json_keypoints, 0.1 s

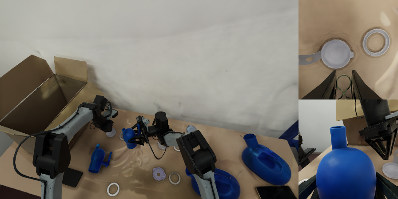R 390 50 134, -20 98 -5, 96 19 -21, 66. L 468 186 79, 19 -17 -97, -51 -86 5, 22. Camera -42 -52 864, 69 0 -73, 0 -100 0
{"right": {"points": [414.5, -67.7, 140.0, 349.4, 41.7, 142.7, 431.5, 57.7, 124.8]}, "left": {"points": [445.0, 206.1, 194.6, 457.2, 167.4, 79.7, 478.6, 203.6, 77.5]}}

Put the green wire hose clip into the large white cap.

{"right": {"points": [414.5, -67.7, 140.0, 368.8, 45.5, 138.5, 412.0, 53.9, 129.1]}, "left": {"points": [449.2, 211.0, 191.8, 470.9, 187.6, 75.6, 480.4, 205.2, 75.6]}}
